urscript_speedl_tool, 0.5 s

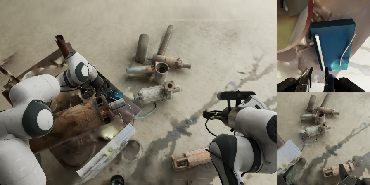R 341 767 288, -3 88 47, 100 2 2, 89. L -169 1098 521, 50 83 -26, 48 -1 88, 27. Camera 1158, 1 90 45, 100 -1 0

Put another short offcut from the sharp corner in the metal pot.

speedl(in_tool([0.000, 0.000, 0.000, 0.00, 0.00, 0.00]), a=5) # right
rq_move(2) # right
speedl(in_tool([-0.097, -0.042, 0.067, 0.35, 0.06, 0.57]), a=5) # left
rq_move(181) # left
